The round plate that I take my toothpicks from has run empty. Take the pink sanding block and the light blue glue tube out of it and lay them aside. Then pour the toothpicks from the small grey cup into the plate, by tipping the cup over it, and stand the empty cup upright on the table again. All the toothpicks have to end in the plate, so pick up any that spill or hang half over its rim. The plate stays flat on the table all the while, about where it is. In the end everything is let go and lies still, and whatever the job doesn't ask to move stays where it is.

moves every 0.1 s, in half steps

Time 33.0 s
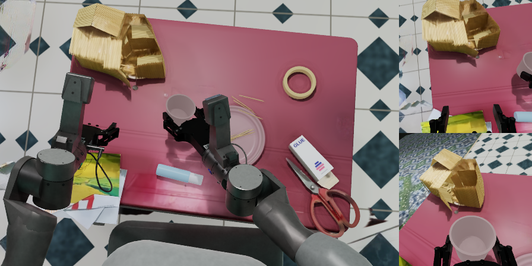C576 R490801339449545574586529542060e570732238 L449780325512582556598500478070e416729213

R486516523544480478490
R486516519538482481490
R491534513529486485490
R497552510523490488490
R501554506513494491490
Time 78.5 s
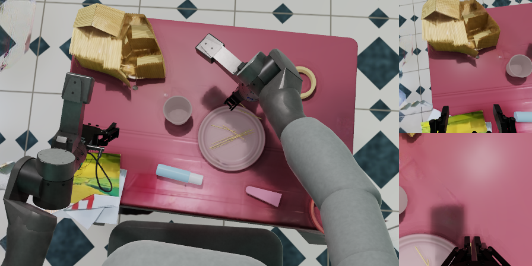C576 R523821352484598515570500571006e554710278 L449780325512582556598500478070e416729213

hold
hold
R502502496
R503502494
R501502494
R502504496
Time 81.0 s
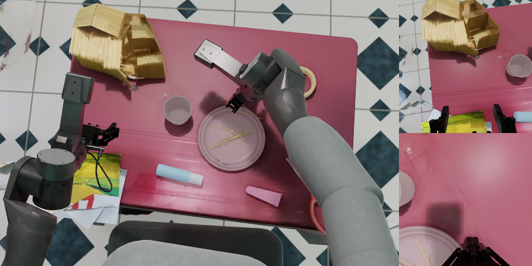C576 R523821350481597513560501580000e555709279 L449780325512582556598500478070e416729213

R507494505502488498500
R507486505502494498500
R503478506
R499474508
R497472510
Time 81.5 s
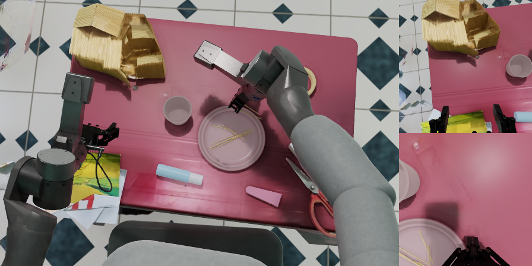C576 R524818350482598511557501582000e559709279 L449780325512582556598500478070e416729213

R499476512
R499480512
R499486510
R499490510
R499492510
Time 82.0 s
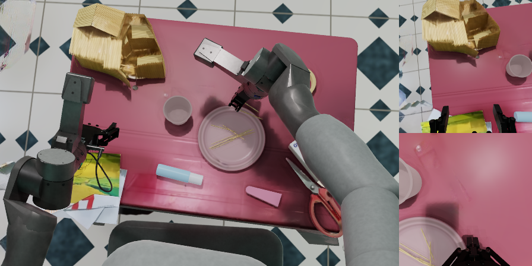C576 R524816350482598511557501582000e562709279 L449780325512582556598500478070e416729213

R499492510
R499492510
R497492510
R497494506
R498496504
hold
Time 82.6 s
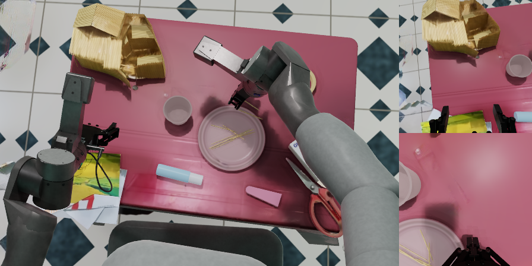C576 R523815351482598512557500582000e562709279 L449780325512582556598500478070e416729213

hold
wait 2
R488500475
R477500448
R465504427
R465506423
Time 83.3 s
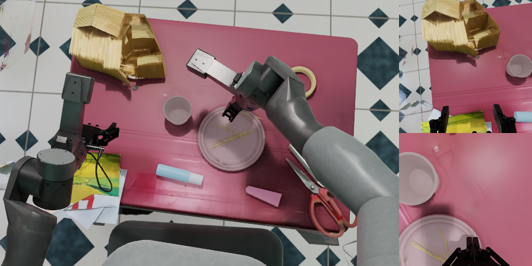C576 R519815342482598513558499582000e569712274 L449780325512582556598500478070e416729213

R463506425
R465508427
R478518450
R487530471
R497522488
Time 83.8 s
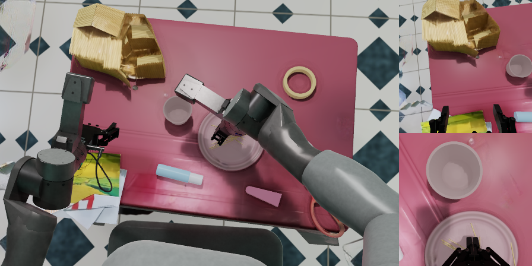C576 R514818331481597513557500582000e572717268 L449780325512582556598500478070e416729213

R499510492
R500504496
R500504496
R500504496
R500504496
R500502496
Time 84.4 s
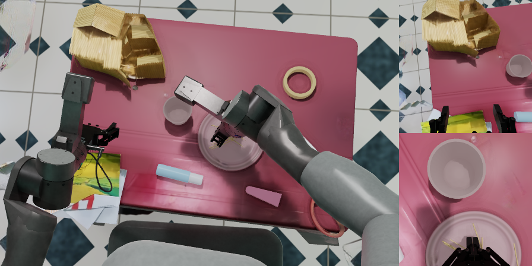C576 R513819330482597513557500582000e572717268 L449780325512582556598500478070e416729213

hold
hold
hold
R500500498500500500514
R500500500500500500513
R502500500500500500509
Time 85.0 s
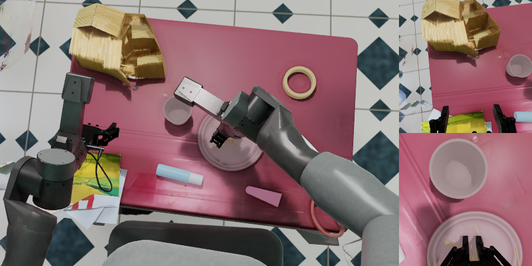C576 R513819330482597512557500582012e572717268 L449780325512582556598500478070e416729213

hold
hold
hold
hold
R504478502500488498500
R508456503500478496500
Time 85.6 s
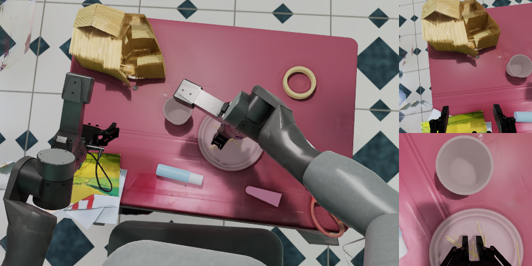C576 R514817329482598510552501585012e574715269 L449780325512582556598500478070e416729213

R526464518501468492500
R540486521501460490500
R552498522503458488500
R554498523503458488500
R550498522501458490500
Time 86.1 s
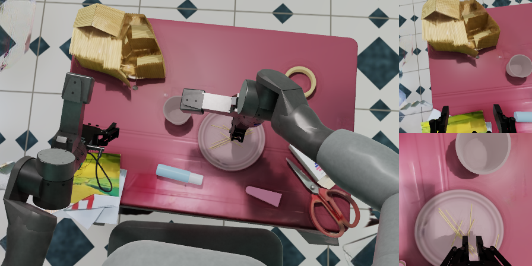C576 R523814332486599504517498598012e577706277 L449780325512582556598500478070e416729213

R550498522501458490500
R550498522501458488500
R546498520501458488500
R544496522501458490500
R546498520501458490500
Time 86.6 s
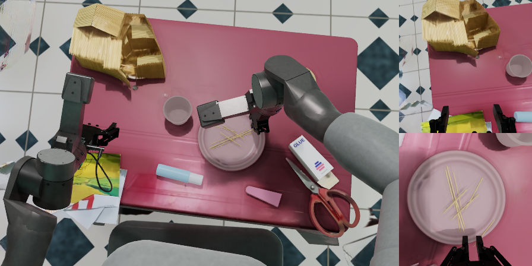C576 R534814335494600500477499597012e576700281 L449780325512582556598500478070e416729213

R542498518501464490500
R535498515501468492500
R523506514501476494500
R515516509500482496500
R502512504500490498500
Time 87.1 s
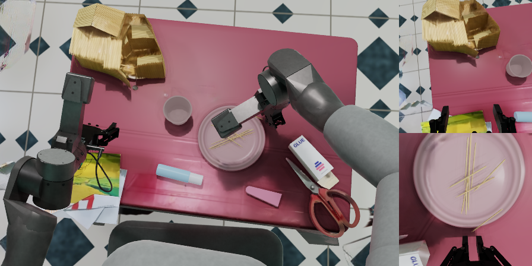C576 R541816338499600500455500589012e573699283 L449780325512582556598500478070e416729213

R500506500
hold
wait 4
R500512500500498500500
R498522500500494500500
R496522498
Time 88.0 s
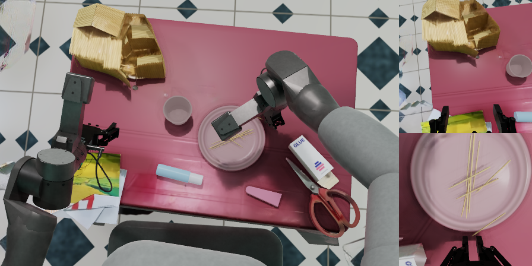C576 R540819338500600500452500588012e570701283 L449780325512582556598500478070e416729213

R496514498
R498506500
hold
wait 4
R498500500
R496500502
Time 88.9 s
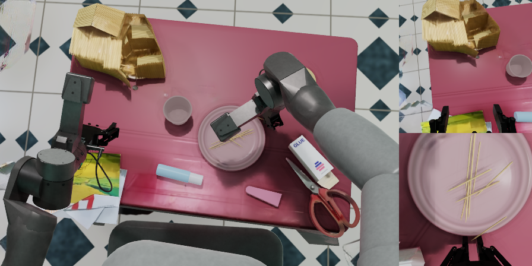C576 R540820338500600500452500588012e568702283 L449780325512582556598500478070e416729213

R496500502
R496500500
hold
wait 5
R498500500500500500495
R498500500500500500495
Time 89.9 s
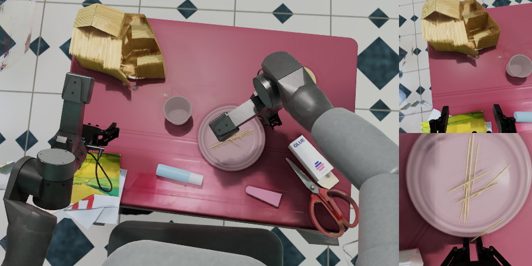C576 R539820338500600500452500588008e567702283 L449780325512582556598500478070e416729213

R500500500500500500495
R502500500500500500495
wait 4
R500500500500500500505
hold
hold
hold
R500498500
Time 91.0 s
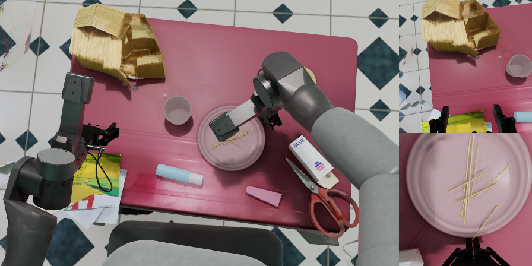C576 R539820338500600500452500588001e568702283 L449780325512582556598500478070e416729213

R500496500
R500492502
R500490504
R500492504
R500496504
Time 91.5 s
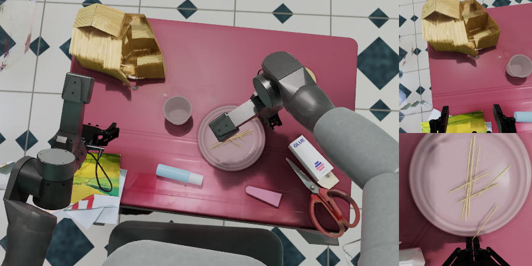C576 R539819338500600499452500588001e569701283 L449780325512582556598500478070e416729213

R500498504
R500498504
hold
hold
R496492498
R492486495
